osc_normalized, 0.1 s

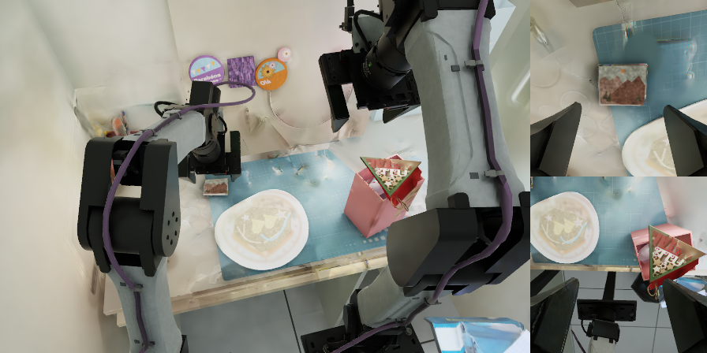R 277 -215 302, 47 2 -88, 2 -100 -1, 87. L 411 43 54, 41 -8 -91, -18 -98 0, 86. Camera -114 32 702, 60 -13 -79, -22 -98 -1

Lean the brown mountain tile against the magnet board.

[0.000, 0.000, 0.000, 0.000, 0.000, 0.000, -1.00, 0.003, 0.000, -0.032, -0.003, 0.017, 0.003, -0.89]
